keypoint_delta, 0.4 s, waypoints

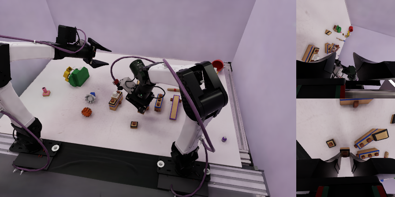R -26 650 583, -33 92 22, 38 -9 92, 30. L -195 510 786, 72 43 53, 30 -90 32, 61. Camera 727, 0 71 70, 100 0 0

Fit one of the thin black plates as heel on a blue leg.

R471485544470459587482455554 L495499489508515488495516478
